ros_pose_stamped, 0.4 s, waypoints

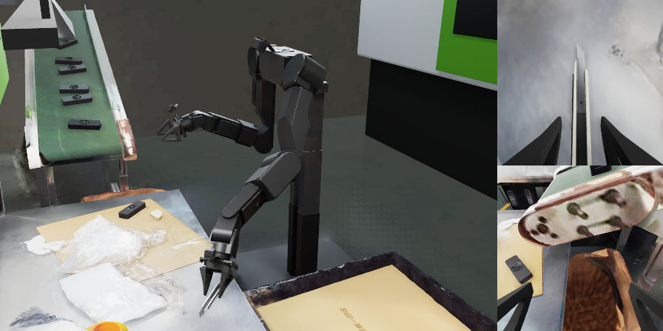R 560 -221 225, 93 2 -36, 1 -100 -2, 99. L 583 647 14, 39 55 -74, 80 -60 -2, 41. Base. Camera 901 1880 860, -31 -89 -34, -95 33 0
right_pose: {position: {x: 0.5603, y: -0.2214, z: 0.2250}, orientation: {x: -0.824, y: 0.002, z: -0.566, w: 0.013}}
right_gripper: {position: 0.0990}
left_pose: {position: {x: 0.5832, y: 0.6466, z: 0.0136}, orientation: {x: -0.836, y: -0.413, z: -0.319, w: 0.172}}
left_gripper: {position: 0.0408}
base: {forward: 0.0000, left: 0.0000, turn_left: 0.000}

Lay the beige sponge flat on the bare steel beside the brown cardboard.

right_pose: {position: {x: 0.5602, y: -0.2213, z: 0.2251}, orientation: {x: -0.825, y: 0.001, z: -0.565, w: 0.013}}
left_pose: {position: {x: 0.5885, y: 0.6397, z: 0.0210}, orientation: {x: -0.838, y: -0.413, z: -0.316, w: 0.163}}
left_gripper: {position: 0.0416}
